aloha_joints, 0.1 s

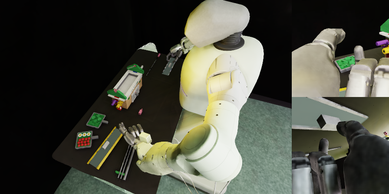R joints 65 -84 -22 79 -77 -26 35, 318 -442 39, 8 56 -82, -99 12 -1, 27, tips -32 -79 199, -28 -110 198, -15 -76 100, 4 -80 92, 22 -87 79. L joints 147 -78 -106 100 80 36 -23, 395 364 191, 82 -37 44, 12 -64 -76, 30, tips -34 85 195, -33 122 194, -12 79 98, 5 80 91, 24 86 80. Camera 148 690 863, 22 -61 -76, -94 -34 0
[2.570, -1.368, -1.847, 1.752, 1.404, 0.627, -0.402, 0.31, -0.034, 0.085, 0.195, -0.033, 0.122, 0.194, -0.012, 0.079, 0.098, 0.005, 0.080, 0.091, 0.024, 0.086, 0.080, 1.126, -1.470, -0.378, 1.376, -1.337, -0.449, 0.605, 0.28, -0.032, -0.079, 0.199, -0.028, -0.110, 0.198, -0.015, -0.076, 0.100, 0.004, -0.080, 0.092, 0.022, -0.087, 0.079]

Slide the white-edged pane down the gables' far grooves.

[2.570, -1.368, -1.847, 1.752, 1.404, 0.627, -0.402, 0.33, -0.034, 0.085, 0.195, -0.032, 0.121, 0.194, -0.012, 0.079, 0.098, 0.005, 0.080, 0.091, 0.024, 0.086, 0.080, 1.115, -1.450, -0.385, 1.366, -1.329, -0.466, 0.597, 0.31, -0.032, -0.079, 0.199, -0.028, -0.110, 0.198, -0.015, -0.076, 0.100, 0.004, -0.080, 0.092, 0.022, -0.087, 0.079]
